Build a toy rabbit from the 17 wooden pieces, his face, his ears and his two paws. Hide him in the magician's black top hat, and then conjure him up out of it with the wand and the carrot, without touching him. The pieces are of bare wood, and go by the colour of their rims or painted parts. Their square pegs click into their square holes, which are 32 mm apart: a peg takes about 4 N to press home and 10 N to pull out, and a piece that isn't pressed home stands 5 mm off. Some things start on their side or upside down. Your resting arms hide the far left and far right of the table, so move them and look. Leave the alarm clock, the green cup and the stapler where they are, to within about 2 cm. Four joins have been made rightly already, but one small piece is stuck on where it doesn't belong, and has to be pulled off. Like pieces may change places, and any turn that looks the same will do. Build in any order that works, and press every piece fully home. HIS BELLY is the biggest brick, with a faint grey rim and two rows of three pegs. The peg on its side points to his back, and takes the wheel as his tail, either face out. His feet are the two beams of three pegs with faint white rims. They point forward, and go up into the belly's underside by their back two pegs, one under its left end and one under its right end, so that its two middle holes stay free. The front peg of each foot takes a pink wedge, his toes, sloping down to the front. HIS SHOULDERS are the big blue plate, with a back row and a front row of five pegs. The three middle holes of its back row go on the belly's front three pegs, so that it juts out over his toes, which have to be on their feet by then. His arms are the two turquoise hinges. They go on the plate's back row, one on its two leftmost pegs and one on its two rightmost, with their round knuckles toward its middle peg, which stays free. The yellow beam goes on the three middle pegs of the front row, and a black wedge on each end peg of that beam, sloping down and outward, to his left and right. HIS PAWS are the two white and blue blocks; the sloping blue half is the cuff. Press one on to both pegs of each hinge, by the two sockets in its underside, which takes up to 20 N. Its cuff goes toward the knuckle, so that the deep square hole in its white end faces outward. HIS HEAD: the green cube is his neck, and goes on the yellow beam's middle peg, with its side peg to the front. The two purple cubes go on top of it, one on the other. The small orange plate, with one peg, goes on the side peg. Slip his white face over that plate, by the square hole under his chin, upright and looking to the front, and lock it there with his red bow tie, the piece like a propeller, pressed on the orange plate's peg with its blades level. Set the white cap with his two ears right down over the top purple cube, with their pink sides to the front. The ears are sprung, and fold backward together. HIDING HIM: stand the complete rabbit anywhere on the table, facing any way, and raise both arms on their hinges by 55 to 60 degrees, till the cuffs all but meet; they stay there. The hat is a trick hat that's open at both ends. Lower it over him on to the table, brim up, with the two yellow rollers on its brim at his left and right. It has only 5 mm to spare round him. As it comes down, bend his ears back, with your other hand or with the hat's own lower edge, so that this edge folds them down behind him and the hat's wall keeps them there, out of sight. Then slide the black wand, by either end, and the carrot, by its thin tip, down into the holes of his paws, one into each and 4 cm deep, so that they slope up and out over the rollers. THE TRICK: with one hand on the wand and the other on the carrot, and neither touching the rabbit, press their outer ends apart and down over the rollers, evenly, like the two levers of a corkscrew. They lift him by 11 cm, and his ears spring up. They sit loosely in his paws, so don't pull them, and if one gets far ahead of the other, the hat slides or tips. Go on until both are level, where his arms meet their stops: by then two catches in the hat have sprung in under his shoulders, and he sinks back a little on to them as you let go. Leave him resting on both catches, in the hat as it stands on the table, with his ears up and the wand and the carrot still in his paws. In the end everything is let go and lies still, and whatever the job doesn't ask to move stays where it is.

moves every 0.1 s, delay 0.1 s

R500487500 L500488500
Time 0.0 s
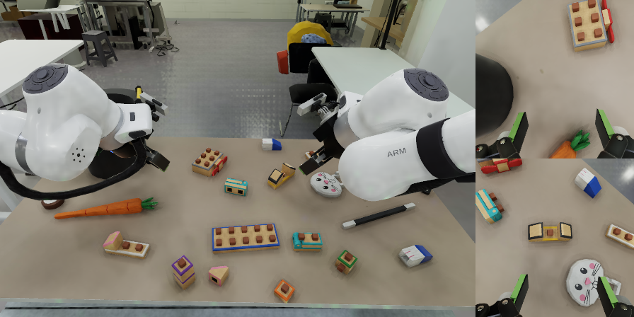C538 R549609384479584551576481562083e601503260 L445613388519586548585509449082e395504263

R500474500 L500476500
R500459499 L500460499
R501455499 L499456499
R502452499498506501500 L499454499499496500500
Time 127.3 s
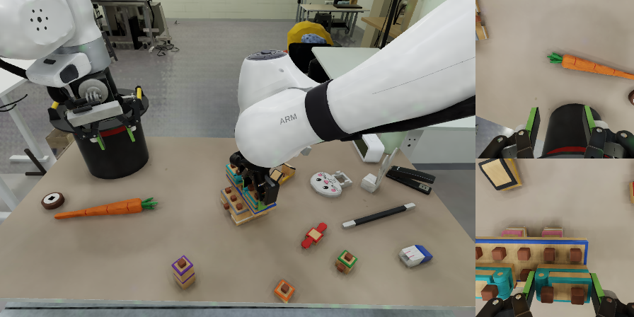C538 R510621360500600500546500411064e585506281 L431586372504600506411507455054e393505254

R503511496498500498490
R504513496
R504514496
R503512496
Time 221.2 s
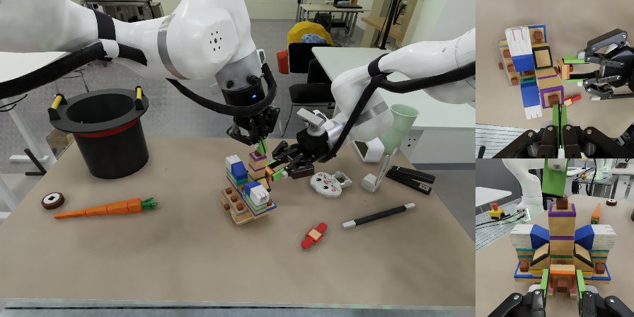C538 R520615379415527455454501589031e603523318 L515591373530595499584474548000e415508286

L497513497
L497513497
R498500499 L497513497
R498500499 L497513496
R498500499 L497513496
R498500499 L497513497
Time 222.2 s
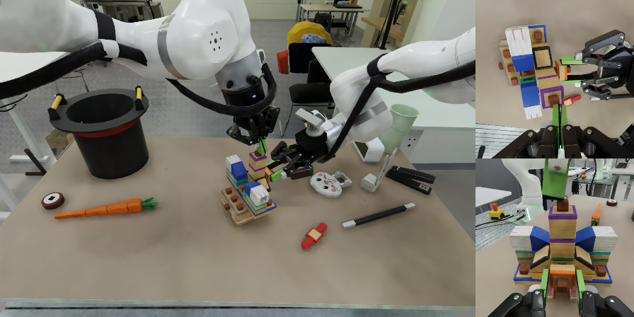C538 R519615378415526455454501589031e603522318 L515591373530595500583474549000e415508286

L497513497
L497513497
L497513497
L497513497
L497513497
L497513497
L497513497
L497513496498501502500
L497513496498501502500
L497513497
L497513497
L497513496
L497513496
L497513496
R498500499 L497513496
R496500497 L497513496
R494500495500499500490 L497513496
R492500494 L497513496
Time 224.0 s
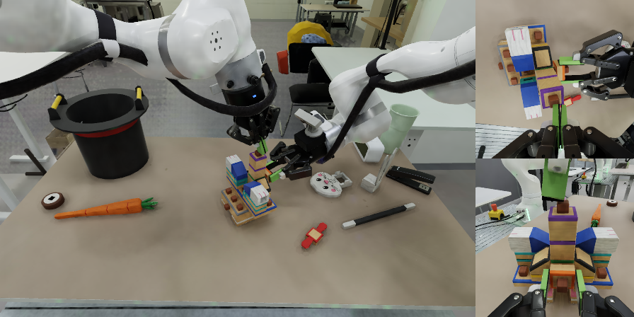C538 R518615378414527455454501589031e602522318 L515591373530595499584474548000e415508286

R491500493 L497513497
R492500493499498501490 L497513497
R492500493 L498513497
R490499491 L498513497
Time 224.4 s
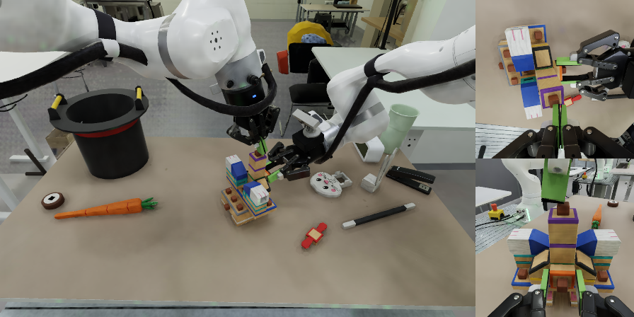C538 R517615377415526455453500588031e602522318 L515591373530595499584474548000e415508286

R490499491 L498513497
R491500491 L498513497
R494500494 L499508498
R496500496499499500490 L500504499500501500500
R497500497 L500504499
R499500498500500500490 L500501500
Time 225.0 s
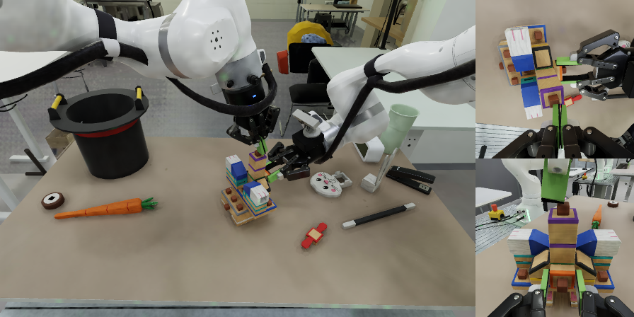C538 R517615377415526455454501589031e602522318 L515591373530595499584474548000e415508286

R501501500 L501498500
L501498500
L501496500
R501501500 L500495500
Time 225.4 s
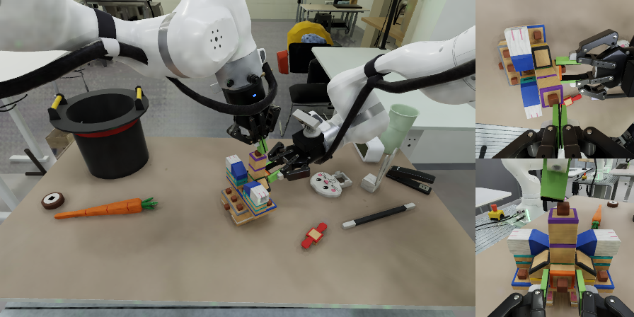C538 R517615377415526455454500589031e602522318 L516591373530595499584474548000e415508286

R502501501 L500493500
R502500501 L500493500
R502500501 L499495500
L499498500
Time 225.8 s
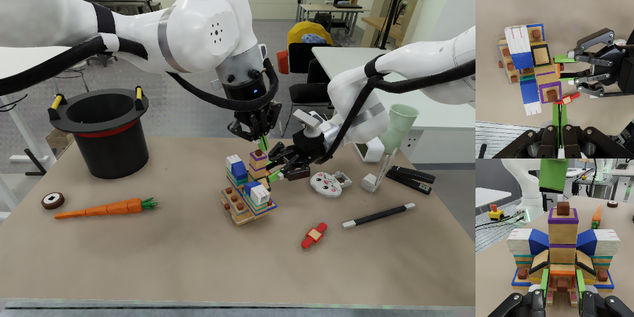C538 R517615377414526455454500589031e602522318 L516588373530595499584474548000e415508286

hold
hold
hold
hold
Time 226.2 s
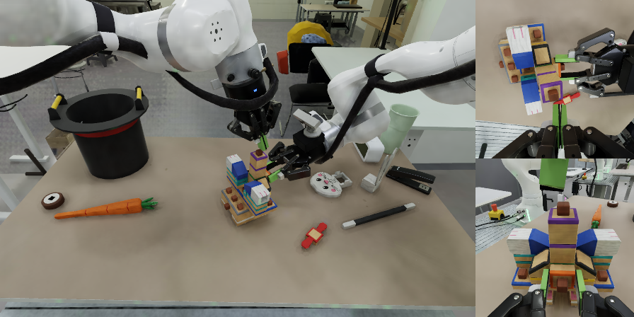C538 R518615377415526455453500589031e602522318 L516588373530595499584474548000e414508285

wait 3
L500486500
R499500500 L500472500
R499500500500500500514 L489466500501499500500
R499500500500500500510 L479472500
R500500500500500500510 L477481500
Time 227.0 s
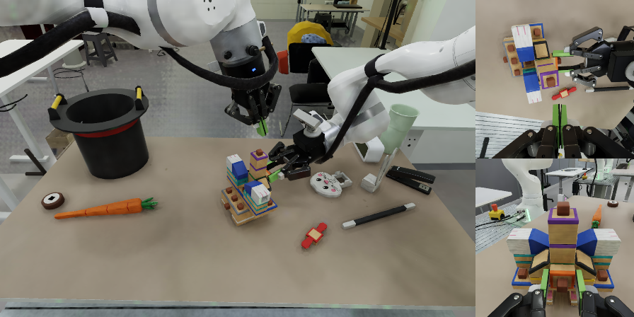C538 R518616378415527455454500589036e602522318 L511576374530595500584474548000e412507283

R499498498 L475487499501500501500
R499497497 L471491499
R499498499 L465492499501500501500
L479494499
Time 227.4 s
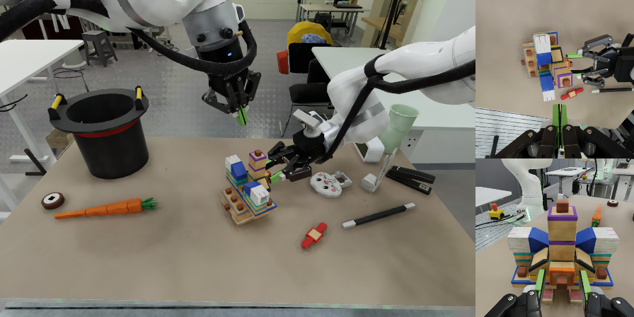C538 R518615378415527455453500588041e602522318 L499571374529596502584474548000e406505278

R507497503 L481499499
R514495507 L475502500500500501500
R519494509 L462500501
R511497505 L477498498501500501500
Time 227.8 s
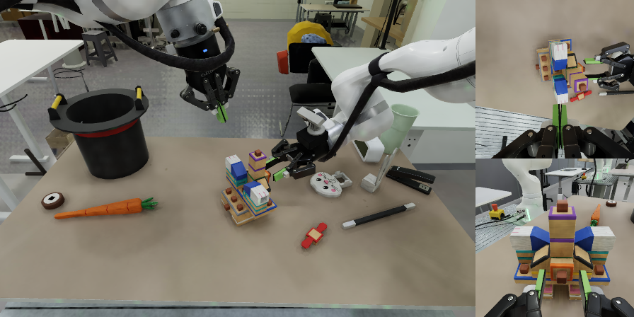C538 R522613380414526455454500589041e603522317 L488570375528596502584475548000e402504274

R509497504502500495525 L481502498
R513495505504500490525 L475505500501500501500
R519491507505500488523 L462503502
R511494503502500493513 L476500499
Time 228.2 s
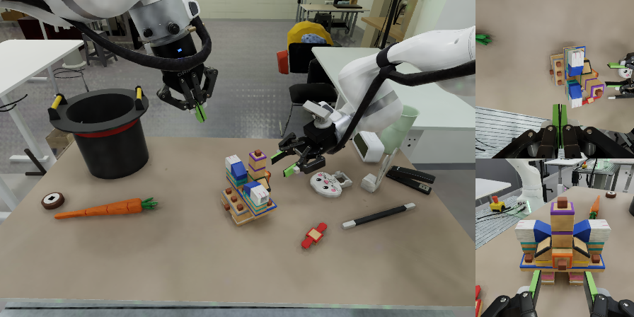C538 R528610382418538457454501589061e603519315 L476570375527596503584475548000e398504270

R510500503502501494505 L481503498501500501500
R514499504504501491500 L475506500
R519491505505500488500 L463506500501500501500
R510492501503500493500 L477502500
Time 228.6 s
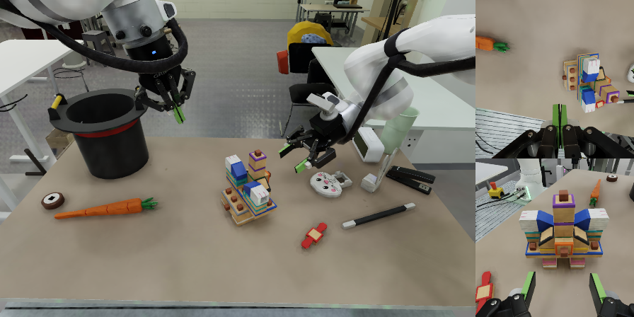C538 R534608384423550460455503589066e603516310 L465572375525597504584476548000e394504265

R510501503502500494500 L481504499
R517506505503501491500 L475507500501500501500
R521500506505501488500 L463509500
R511496502503500493500 L478505499
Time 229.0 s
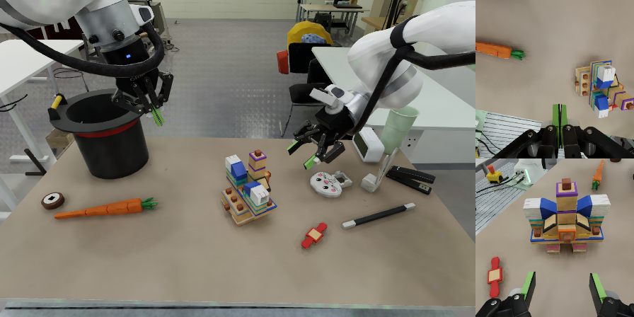C538 R540608386429561463456504590066e602513306 L454574375524597504584477548000e391504262

R511502502503500494500 L483509500501500501500
R517506506504501491500 L477513502
R521503507505501488500 L466516501502499501500
R510499501503500493500 L479509500
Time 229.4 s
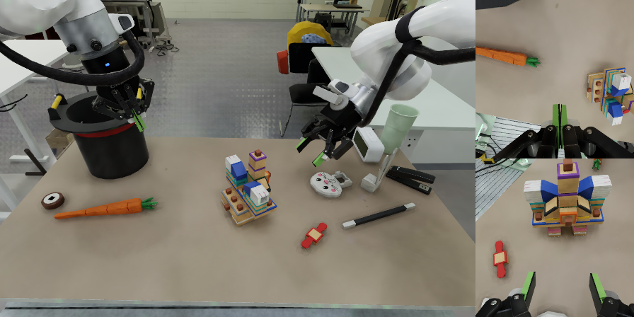C538 R546609388436569467458504590066e601512302 L445578375523597505585477548000e389504259

R511503502503500494500 L485512499
R518506505504501492500 L481519501
R521504506505501489500 L470525502501500501500
R511501502503501493500 L483515500
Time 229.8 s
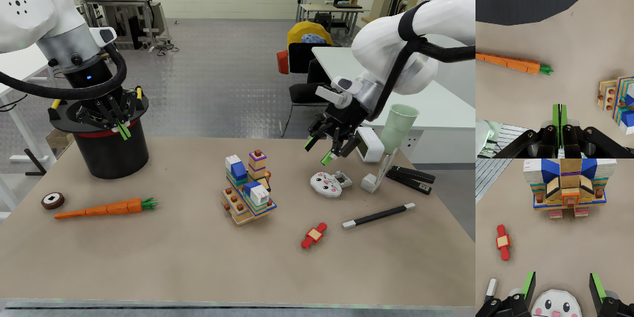C538 R553609390446579472459504591066e601510299 L434586376522597506585478548000e387505256

R516505504504501490500 L498503499
R526508508506501486500 L503498500
R531509509508502483500
R528510507507502484500
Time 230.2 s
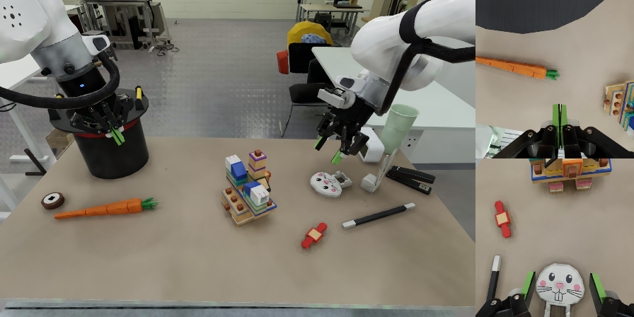C538 R561611392458588478461505592066e600508296 L433586375522597507585477548000e387505255

R528515507508502484500
R527516508508502484500
R523518506508501485500
R518517504506501487500
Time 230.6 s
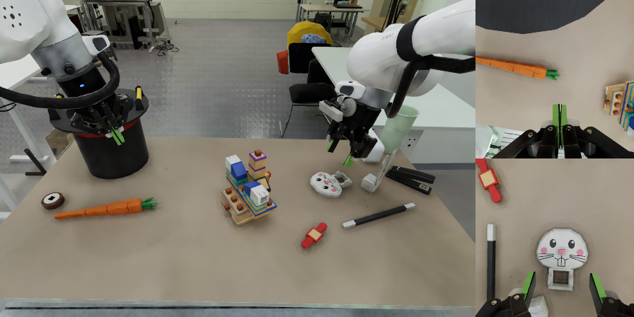C538 R574618395482598490465503594066e599507292 L433586375522597507585477548000e387505255

R513515504505501490500
R509513503504501492500
R505512502503501494500
R503511501502501496500
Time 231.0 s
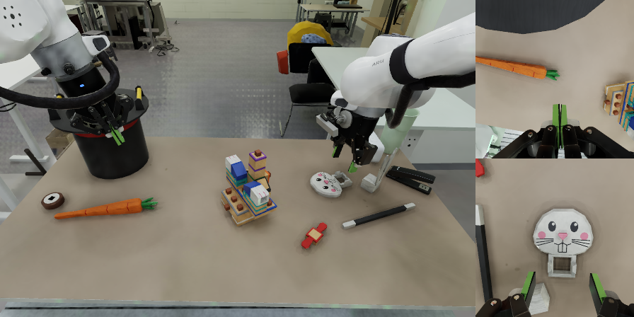C538 R577623396494600496466502594066e598507292 L433586375522597507585477548000e387505255

R503509501502500497500
R504507501502500497500
R503507501502500497500
R502508502501500497500
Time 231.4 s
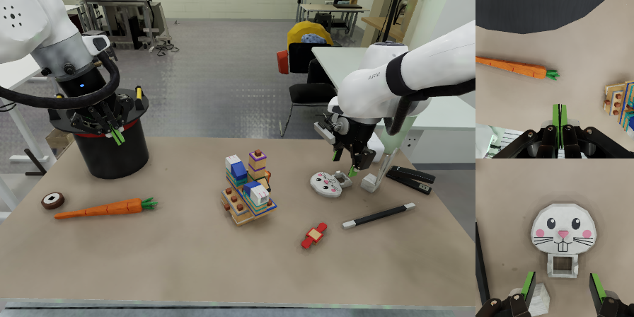C538 R579626396498600499467501594066e598507292 L433586375522597507585477548000e387505255

R502508502501501497500
R501505502
hold
hold
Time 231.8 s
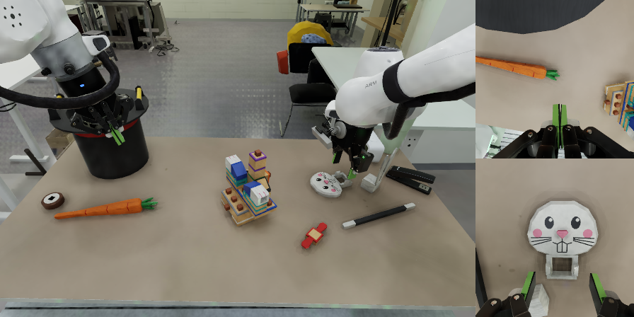C538 R579628397500600499468501595066e598508294 L433586375522597507585477548000e387505255

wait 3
R500509500
R500518500
R500522500
R500517501
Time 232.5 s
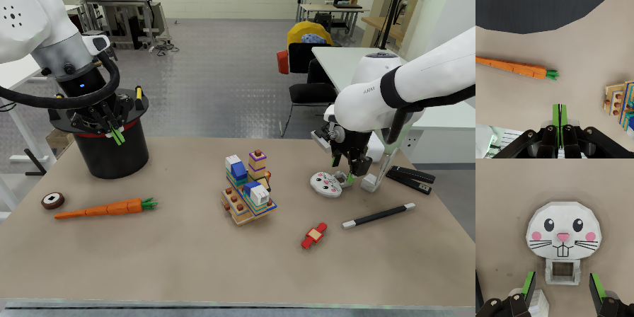C538 R579634397501600499468501595066e598508295 L433586375522597507585477548000e387505255

R500510501
R500508500
R500507500
R500505500
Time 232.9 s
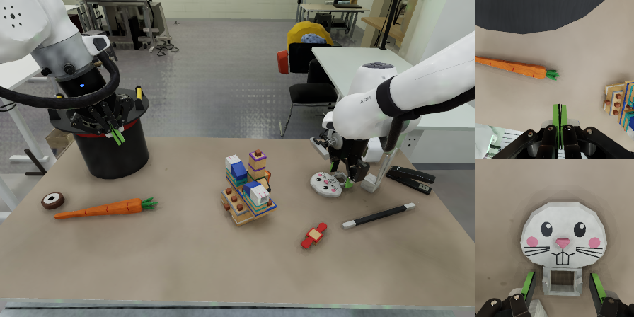C538 R579637397501600499468501595066e598509298 L433586375522597507585477548000e387505255

R500502501500500500460
R500501501500500500460
R500501501500500500460
R500501500500500500460
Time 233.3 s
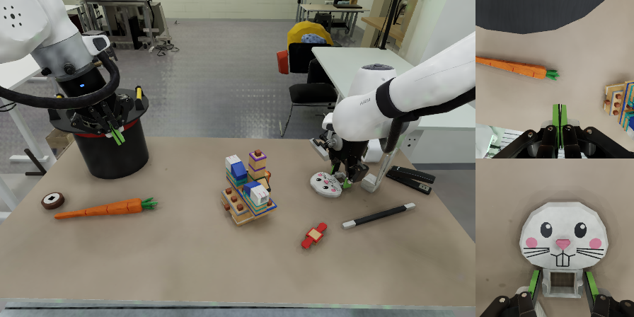C538 R579638397501600500468501595048e598510298 L433586375522597507585477548000e387505255

R500501500500500500460
R500501500500500500460
R500501500500500500460
hold
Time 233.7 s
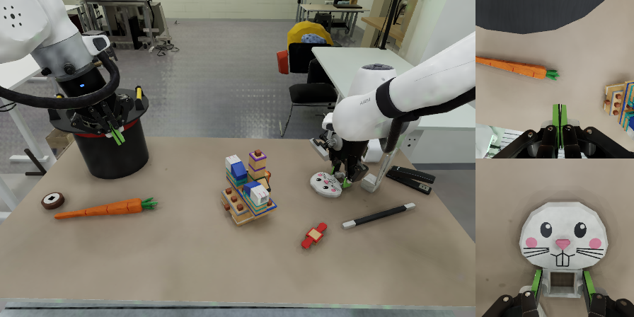C538 R579637397501600500468500595048e598509298 L433586375522597507585477548000e387505255

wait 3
R500497500
R500493500
R500486504
R500480507
R500477508
R500478508
R500486504
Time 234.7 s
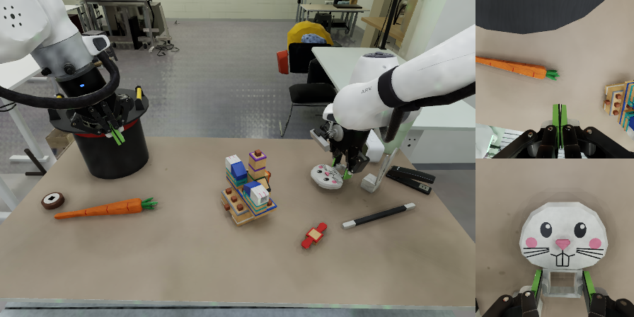C538 R579630401501600500468500595048e598509297 L433586375522597507585477548000e387505255

R499494500
R499499498
R499498500
R499497500
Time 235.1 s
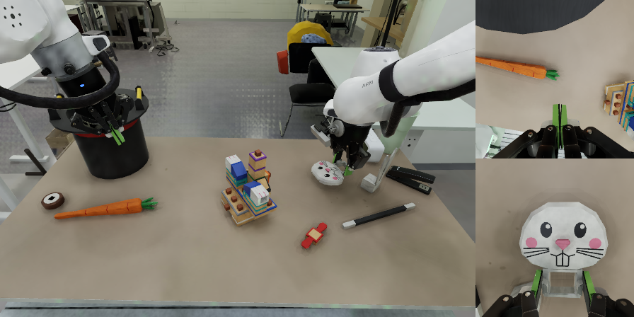C538 R580629401501600500468501595048e598509297 L433586375522597507585477548000e387505255

R499497500
R499497499
R500498499
hold
